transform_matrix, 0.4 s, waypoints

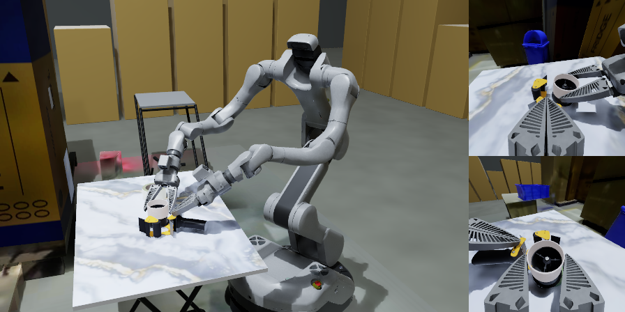R 720 -158 65, 70 42 -58, 52 -85 0, 92. L 712 -62 81, 61 -56 -57, -68 -73 -1, 0. Base. Camera 1611 1086 835, -69 -64 -34, -68 73 0
right matrix: 0.490 0.523 0.697 0.720 0.305 -0.852 0.425 -0.158 0.816 0.004 -0.577 0.065; gripper: 0.092
left matrix: 0.409 -0.682 0.606 0.712 -0.392 -0.731 -0.558 -0.062 0.824 -0.009 -0.567 0.081; gripper: 0.000
base: 0.000 0.000 0.000

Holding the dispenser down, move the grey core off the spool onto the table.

right matrix: 0.489 0.525 0.697 0.721 0.303 -0.851 0.428 -0.156 0.818 0.002 -0.575 0.110; gripper: 0.081
base: 0.000 0.000 -0.001
